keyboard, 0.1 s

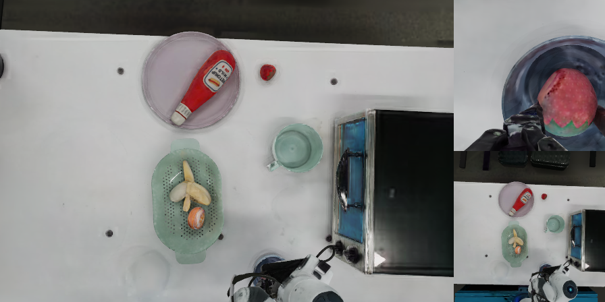R 149 1029 -304, -9 99 -13, 99 10 11, 46. Camera 1058, 3 100 4, 100 -3 0

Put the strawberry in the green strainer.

> r14 w1 x40
